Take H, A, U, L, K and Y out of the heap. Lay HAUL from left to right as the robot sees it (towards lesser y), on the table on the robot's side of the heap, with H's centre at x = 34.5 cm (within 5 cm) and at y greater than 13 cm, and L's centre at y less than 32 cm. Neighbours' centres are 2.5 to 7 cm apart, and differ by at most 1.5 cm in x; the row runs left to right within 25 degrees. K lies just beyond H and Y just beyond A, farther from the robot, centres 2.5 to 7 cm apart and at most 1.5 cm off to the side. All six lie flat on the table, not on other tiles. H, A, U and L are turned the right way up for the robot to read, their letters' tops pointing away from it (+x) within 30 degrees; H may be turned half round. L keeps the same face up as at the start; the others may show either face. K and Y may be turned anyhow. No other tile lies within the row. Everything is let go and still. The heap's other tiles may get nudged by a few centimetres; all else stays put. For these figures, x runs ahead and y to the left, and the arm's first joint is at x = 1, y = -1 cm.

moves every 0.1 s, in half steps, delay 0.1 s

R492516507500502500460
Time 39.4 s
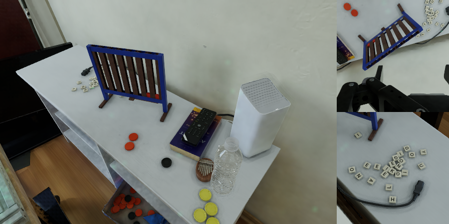C544 R435521389510595528444482581088e337446293

R485532513499502502460
R466564526497506503460
R451590537496510505460
R429616547495516506470
R414632551492518507481
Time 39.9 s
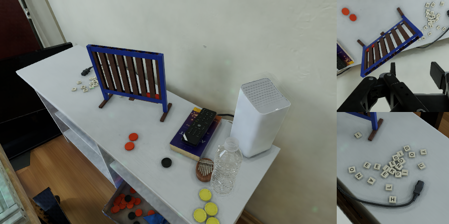C544 R430532392509596525446483583045e338445296

R404640549491520509491
R401642545491522509500
R400642543491524509500
R400642543491524509500
R400644543490524508500
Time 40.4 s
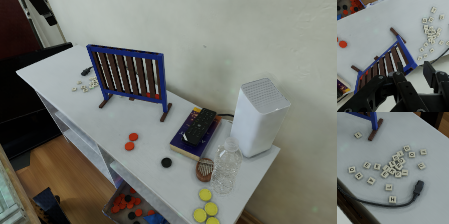C544 R413555400507598518456486589035e343442304

R399644545489524510500
R401648550489524510500
R404650553491524511500
R409654560489524510500
R420658565488524512500
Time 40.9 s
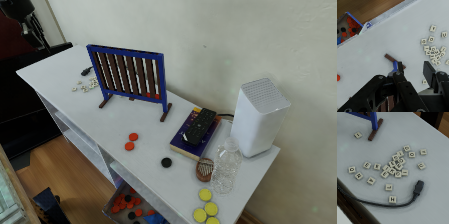C544 R395581407506599511469492595035e355438324

R431660581490524513500e711564693
R436668594491526516500e704596701
R450680607489528515500e676624713
R462698614487528514500e642652721
R483698615489522510500e603662711
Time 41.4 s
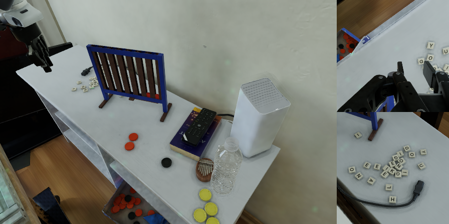C544 R384603418503600505480496598035e380446351

R503684611490514507500
R520644597495506502500
R529608583
R529570561
R524544544
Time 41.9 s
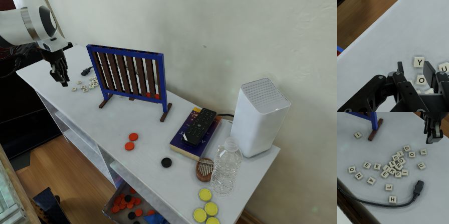C544 R383630435498600500487500599035e393468377

R517524525
R512510512
R510504502
R509502500498498495500
R510502498498500495500
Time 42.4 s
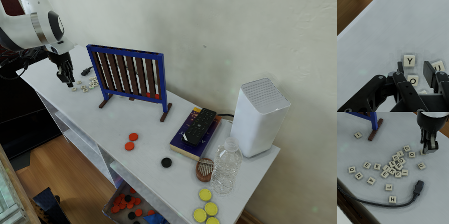C544 R385634440498600501488499599035e395474381

R510502498498500495500
R508502497
R505502498
hold
hold
hold
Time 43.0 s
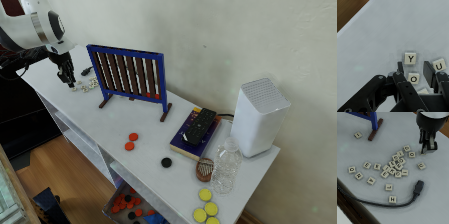C544 R386635439500600500488500599035e394474381

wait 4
R497504501
R495510502500502500500
R494516504
R494520504
R493524506
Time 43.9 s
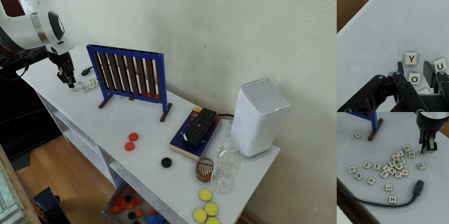C544 R386636439500600500489501599035e394474382

R495524506
R495524506
R497524507
R497520507
R497518507
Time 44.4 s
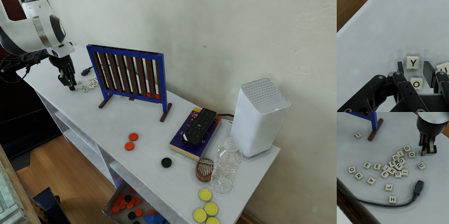C544 R386639439501600498489502599035e393477384

R495516506
R493514506
R492512503
R492512503
R492512503
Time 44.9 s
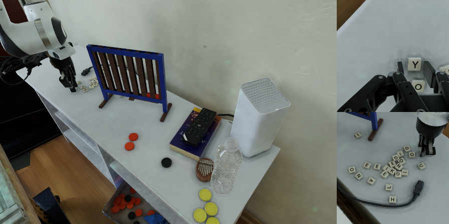C544 R386641439501600498489502599035e393478385

R491514505
R493514506
R492512507505502504500
R492510507505502504500
R492510507
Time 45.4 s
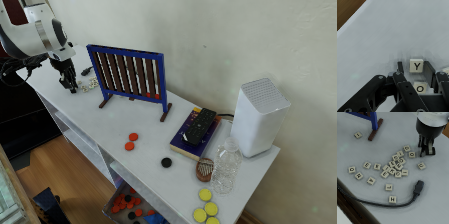C544 R386642438501600498489502599035e393479386

R500500500500500500500
hold
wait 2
R500500500500500500465
R500500500500500500465
R501500498500500500467
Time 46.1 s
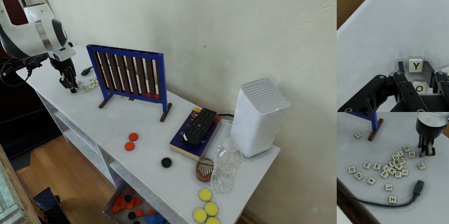C544 R386642439502600499489502599023e392479386

R500502496500500500477
R499502493500500500483
R499502493499500502483
R499502493499500502483
R499502493
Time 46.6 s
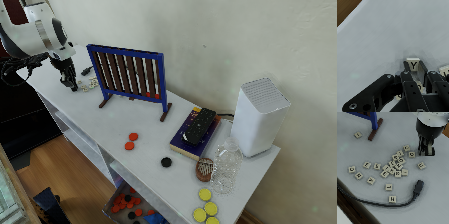C544 R386641439502600499489502599018e392478386

R499502493
R499502493
R499502493
R499480493
R498456495502502505490
R489454500
R479454504
R466464507
R457476509
R460492506
R469504506
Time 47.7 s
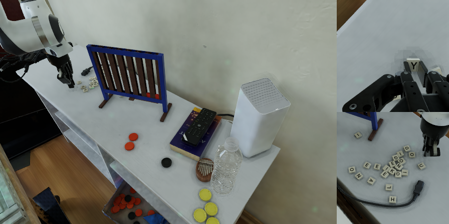C544 R382638442500600501489500599018e392477385

R480510504
R489516504
R497518503
R500516504
R499512506
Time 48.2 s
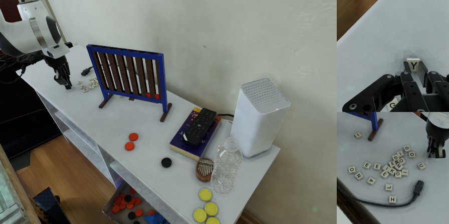C544 R379641441500600499489501599018e390478386

R499506508
R499502508
R499500508
R499498508
R498498505
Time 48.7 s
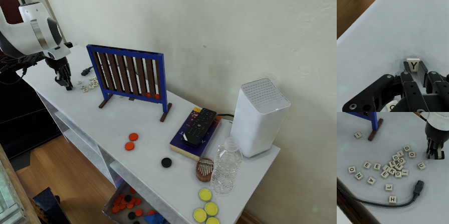C544 R380641442500600499489501599018e390479387

R497500503
hold
hold
hold
hold
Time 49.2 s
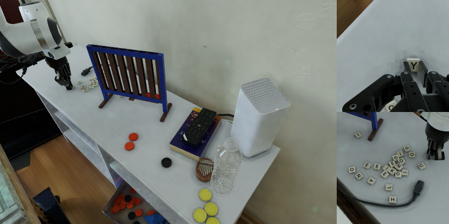C544 R379641442500600499490501599018e390479387

hold
R500494500500498500515
R500490500500498500515
R500474500500498500515
R500458500500498500507
R513446510
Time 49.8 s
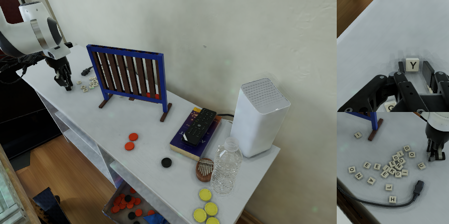C544 R379641443500600500490500600033e391479386

R528436517498500499500
R557438534498502499500
R582444552498504499500
R601458572498506499500
R614472584498506499500
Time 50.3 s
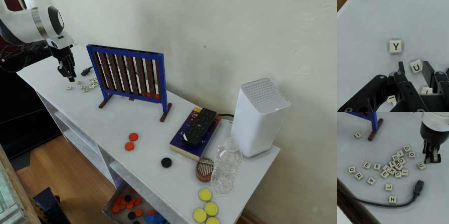C544 R386633450500600500494500600033e393477384

R611488589499506502500
R603504592498506504500
R585532580498504504500e535576524
R571554571e527588532
R550562551498500504500
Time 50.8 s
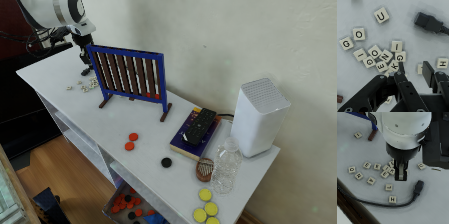C544 R407631467501600500500500600033e400483384

R538562537
R528546521
R521526512
R515510505
R514500502
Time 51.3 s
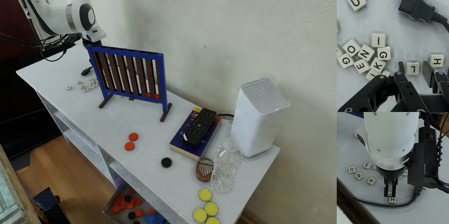C544 R410639472499600501501499600033e403493387

R512498499
R510498498
R506500496
R504502495
R502502496
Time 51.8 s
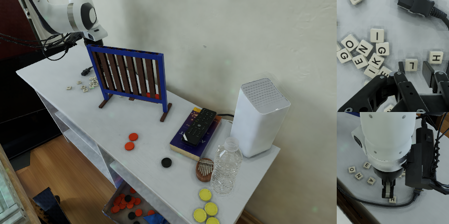C544 R411638472500600500499500600033e403493387

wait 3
R498504499
R499510502
R499514502
R499516502
R500514504
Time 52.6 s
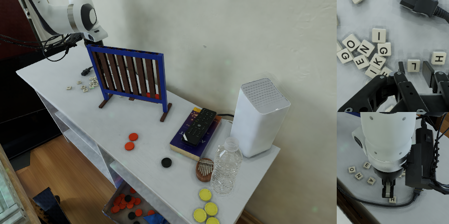C544 R411640471500600499499501600033e403494388

R500512504
R501506507
R501504507
R501502507
R502502505
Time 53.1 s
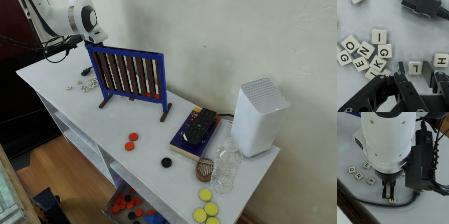C544 R411641471500600499499501600033e403495388

R500502504
R500502504
hold
hold
hold
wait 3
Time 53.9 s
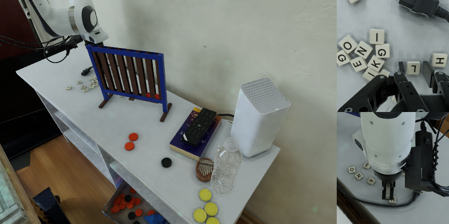C544 R411641472500600499499501600033e403495388

hold
hold
R501500498500502500467
R501500498500502500467
R501498498500502500470
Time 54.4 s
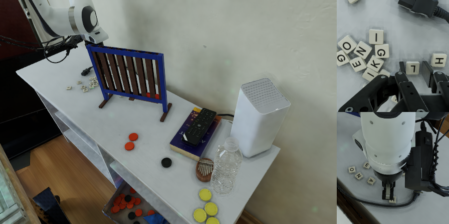C544 R411641472500600500499500600020e403495388

R499498497500502500480
R499478497500502500483
R499458497500502500483
R491446481500494500483
R481434463500486500490
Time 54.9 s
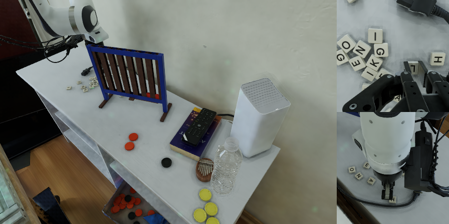C544 R412640473500600500500500600018e402493387

R463438422497472501490
R450442388497458501490
R437454351497446501490
R430462328497438501490
R424466317497432503490
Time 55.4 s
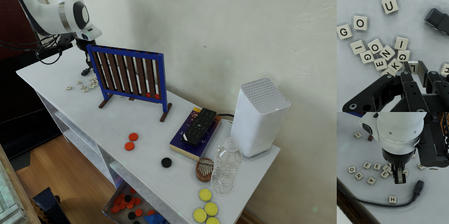C544 R405635461501600500481500598018e402484384

R424466313497430501490
R431474322499434502490e464414458
R437482332500436500490e451428473
R447494358499446497490
R453504385499452497490
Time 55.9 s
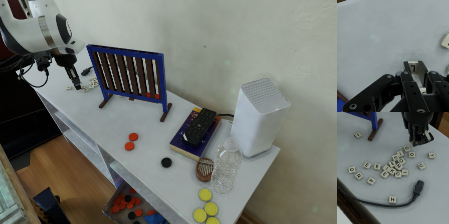C544 R392636431499600500444500583018e399474378

R465508421499464497490
R475510447501474498490
R486510472501486498490
R490514487501492498490
R493514492
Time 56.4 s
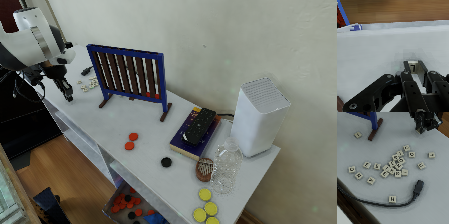C544 R387640418500600499430501571018e391473382

R493514497
R496510500
R497506503
R497502503
R497500503
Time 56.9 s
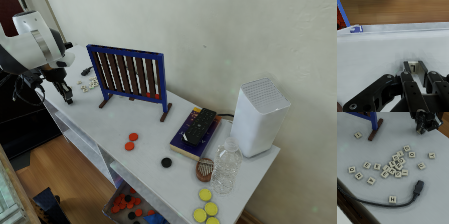C544 R387641417500600499430501571018e390474384

R497500503
hold
hold
hold
hold
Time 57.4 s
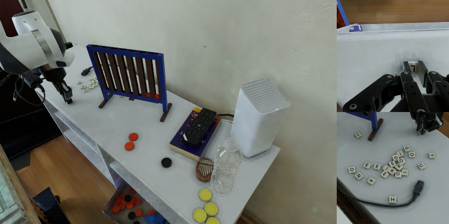C544 R386641418500600499429501570018e389475384

hold
R500496500500500500514
R500492500500500500513
R500476500500500500513
R500460500500500500505
R503446517500498500500
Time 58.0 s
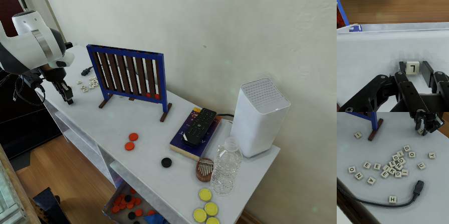C544 R386641419500600500429500570031e391474383

R509436533498496499500
R524436563498490499500
R537442589496486498500
R556456615496480498500
R569470630496478498500
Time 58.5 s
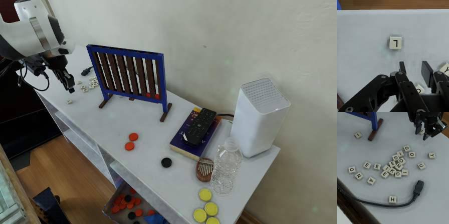C544 R388633430500600501426499567030e396471378

R579488627497478501500
R582504620497478503500
R576532595495482506500
R568554579495484506500
R548562554494488508500e536582527
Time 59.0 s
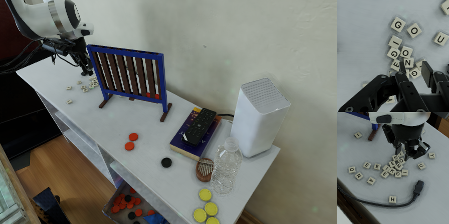C544 R404630452504600502418502557030e404477377

R531560538494492508500
R514540522495494506500
R508522510496496505500
R505506502494498504500
R505498498495498502500
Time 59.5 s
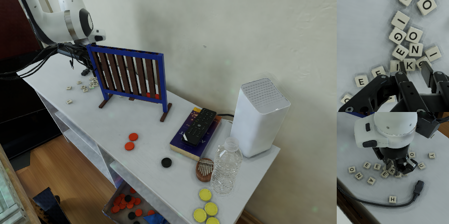C544 R409639459501600502416500554030e408488381

R503494497495498502500
R501494494495498502500
R500494496
R497494497
R497494497
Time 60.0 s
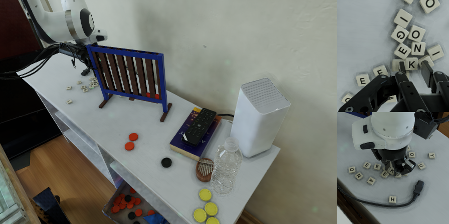C544 R410639459501600500415500553030e409488381

R496494498
R499494497
R501496498
R501496498
R501496498
R501496498
R502496496
R500498496
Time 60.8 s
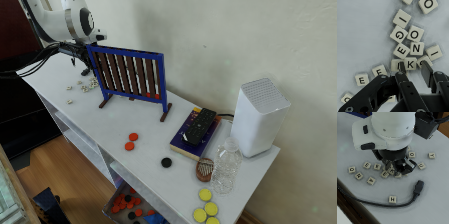C544 R410639459500600500415501553030e408488381

R500498496
R498500495
R498500495
R498500495
hold
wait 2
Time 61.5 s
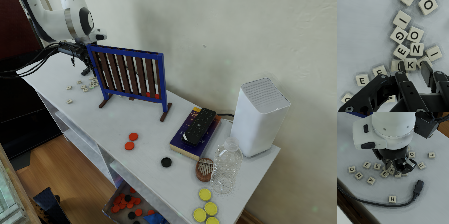C544 R409639458500600499415501553030e408488381

hold
hold
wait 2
R504504502500502500470
R506506501500502500470
R505512502500502500472
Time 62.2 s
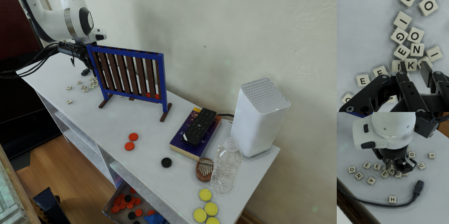C544 R409639458500600499415501553023e408487381

R505516504500502500483
R504522506500500500493
R502528510
R501534512
R501538513
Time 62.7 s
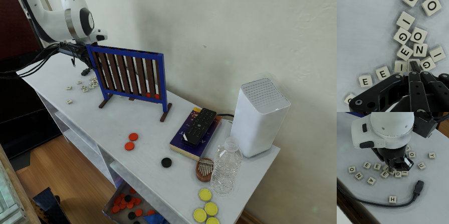C544 R410639457501600499415501553000e409488381

R502534516
R502530521
R504526521
R502526521
R502526521
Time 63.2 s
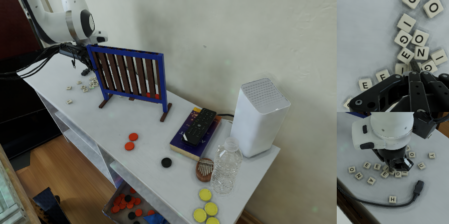C544 R410640457500600498416501554000e409489381

R503526519
R502526516
R500526511
R499526506
R498524504
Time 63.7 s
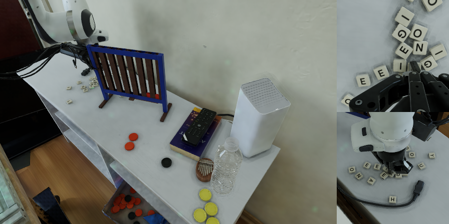C544 R410640459501600499416501554000e409490382

R499524502
R499524502
R496530514
R494536524
R492536533
R489536539
R486536540
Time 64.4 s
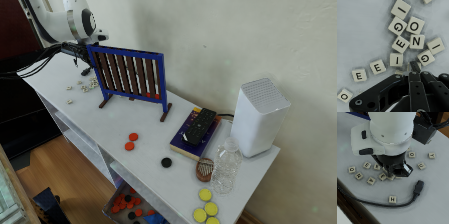C544 R411640463502600501415501553000e408491383

R486536540
R484536541
R482536540
R483530528498500505500
R486522516498500505500
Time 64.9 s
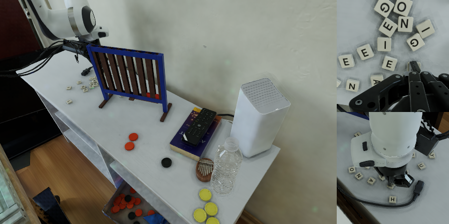C544 R410640470503600501415502553000e406494385

R488506503498500505500
R491492496498500505500
R493484492498500505500
R495476487
R497482488
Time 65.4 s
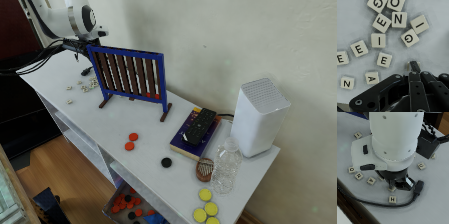C544 R409640471502600501416501554000e406495386

R498488486
R498488486
R496488485
R496488485
R496488485
R496488485
R496488485
R497488488
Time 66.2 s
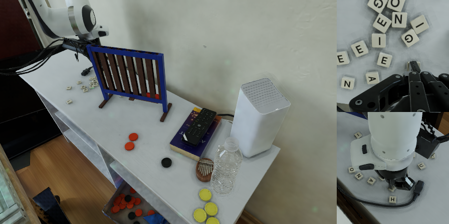C544 R409640471501600501416501554000e406495385

R498488490
R499490493
R500494496
hold
hold
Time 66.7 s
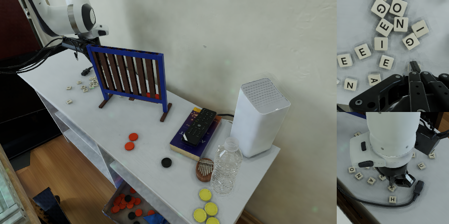C544 R409638469500600500416500554000e407493384

hold
hold
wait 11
R501502503500500500532
R501502503500500500532
R501502503500500500530
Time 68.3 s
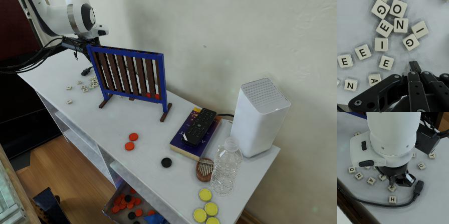C544 R409638469500600499416500554012e407493384

R501502503500500500520
R501502503500500500510
R501502503
R499504502
R499504502
R499504502
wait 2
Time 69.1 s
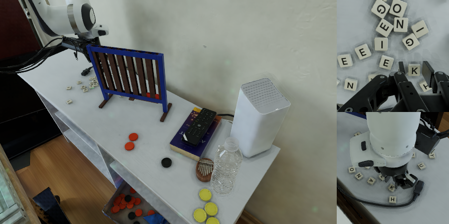C544 R409639469500600500416500554032e407493384

hold
hold
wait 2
R500500511
R502500521
R503506519
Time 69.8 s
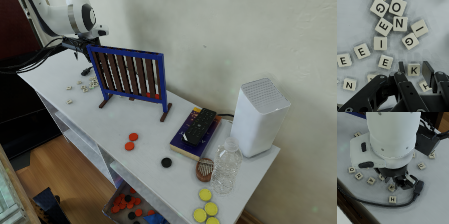C544 R409639470500600499416500554032e407494385

R501510513
R499514506
R501516503
R502514501
R502512501
